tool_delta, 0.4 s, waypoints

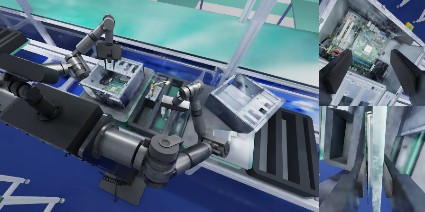R 65 818 488, -16 94 29, 96 21 -16, 15. L -342 737 772, -20 94 -27, -96 -24 -15, 45. Camera 1130, 0 85 53, 100 0 0

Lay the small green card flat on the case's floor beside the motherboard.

R554388475518525462494 L548461456534534471501
